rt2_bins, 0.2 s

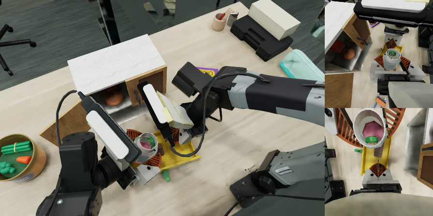R 233 -71 67, 1 46 -89, 100 -4 -1, 3. L 223 27 127, 24 -76 -61, -97 -25 -8, 63. Camera 66 58 659, 41 -21 -89, -46 -89 0

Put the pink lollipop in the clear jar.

0 127 128 127 128 129 127 255 128 128 128 128 128 128 143
